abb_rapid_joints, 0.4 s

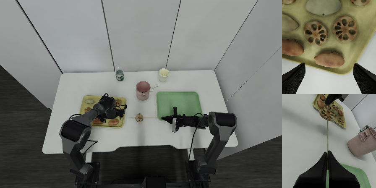R joints -5 115 -32 -81 -64 -27, 293 -135 67, 31 87 -39, 80 -2 59, 1. L joints -23 105 -63 2 53 -36, 296 184 58, -2 1 -100, 22 -98 -2, 88. Camera -96 30 1034, 50 -2 -86, -2 -100 2
T_ROB_R: MoveAbsJ [-5.5,114.6,-32.1,-81.2,-64.1,-27.0], vmax, fine, tool0;
T_ROB_R: g_MoveTo 1.2;
T_ROB_L: MoveAbsJ [-23.2,104.7,-62.8,1.8,53.5,-36.4], vmax, fine, tool0;
T_ROB_L: g_MoveTo 88.0;

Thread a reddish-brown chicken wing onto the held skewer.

T_ROB_R: g_MoveTo 0.0;
T_ROB_L: MoveAbsJ [-23.5,106.0,-60.8,1.8,50.1,-35.1], vmax, fine, tool0;
T_ROB_L: g_MoveTo 89.5;
